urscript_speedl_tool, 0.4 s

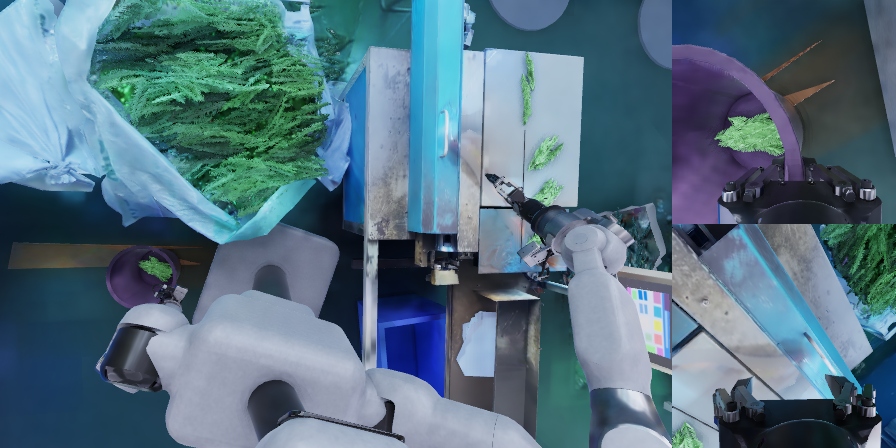R 547 809 50, -7 88 47, -77 -34 53, 79. L -404 1528 -337, -21 97 13, 83 24 -50, 17. Camera 1717, 18 98 -5, 98 -18 0

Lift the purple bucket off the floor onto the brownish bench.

speedl(in_tool([0.000, 0.000, 0.000, 0.00, 0.00, 0.00]), a=5) # right
rq_move(24) # right
speedl(in_tool([0.001, -0.023, -0.046, 0.14, -0.01, 0.00]), a=5) # left
rq_move(255) # left
